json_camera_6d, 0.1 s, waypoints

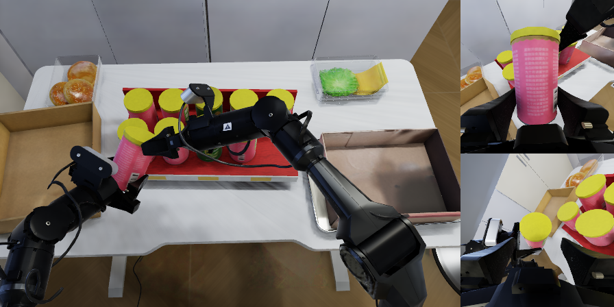R -130 -18 670, -91 19 38, 35 -16 92, 89. L -207 37 705, 35 -37 86, 86 49 -14, 68. Camera 846, 0 -48 -88
{"right": {"position": [-0.130, -0.018, 0.670], "rotation": [-0.234, -0.969, -0.080, 0.350, -0.161, 0.923], "gripper": 0.089}, "left": {"position": [-0.207, 0.037, 0.705], "rotation": [0.372, -0.790, -0.487, 0.860, 0.491, -0.141], "gripper": 0.068}}

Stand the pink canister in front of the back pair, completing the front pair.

{"right": {"position": [-0.173, -0.007, 0.681], "rotation": [-0.228, -0.970, -0.081, 0.350, -0.160, 0.923], "gripper": 0.090}, "left": {"position": [-0.207, 0.037, 0.706], "rotation": [0.369, -0.796, -0.480, 0.862, 0.486, -0.144], "gripper": 0.063}}
